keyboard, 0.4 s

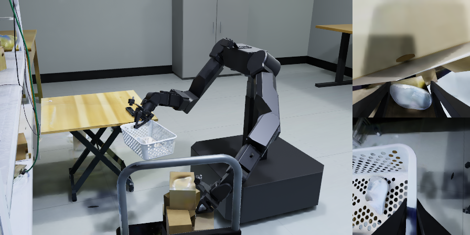R -198 668 1704, -48 73 -49, -51 23 83, 11. L 97 864 1294, -62 76 19, 31 1 95, 58. Camera 1200, 0 34 94, 100 0 0

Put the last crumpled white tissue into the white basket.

R> x11 L> d1 r13 w1 x5
